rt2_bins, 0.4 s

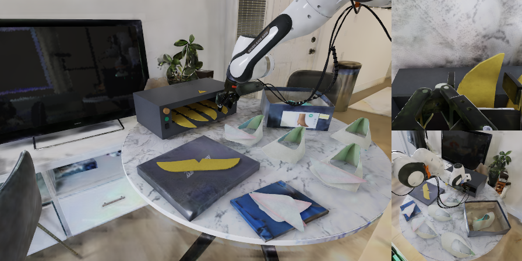R 800 -90 78, 33 -1 -94, 6 100 0, 64. Camera 144 627 445, 69 -56 -45, -64 -77 -2

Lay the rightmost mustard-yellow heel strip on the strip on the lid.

0 128 128 128 128 128 128 69
